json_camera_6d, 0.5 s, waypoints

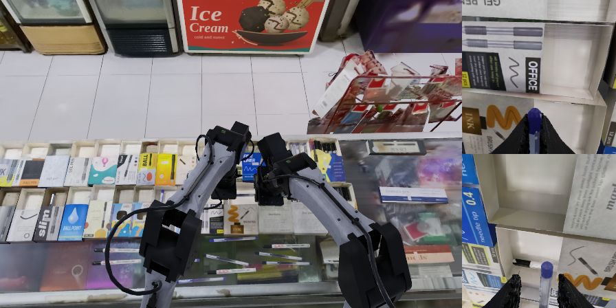R 77 108 902, -26 32 91, 3 95 -32, 29. L -25 117 906, -7 58 81, -3 -81 58, 8. Camera 934, 1 -48 -88
{"right": {"position": [0.077, 0.108, 0.902], "rotation": [0.965, 0.061, 0.256, 0.025, 0.947, -0.321], "gripper": 0.029}, "left": {"position": [-0.025, 0.117, 0.906], "rotation": [-0.997, -0.012, -0.075, -0.034, -0.813, 0.581], "gripper": 0.008}}

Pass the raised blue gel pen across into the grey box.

{"right": {"position": [0.113, 0.107, 0.874], "rotation": [0.919, -0.139, 0.368, 0.266, 0.910, -0.319], "gripper": 0.021}, "left": {"position": [-0.072, 0.103, 0.902], "rotation": [-0.987, -0.145, -0.072, 0.079, -0.821, 0.565], "gripper": 0.000}}
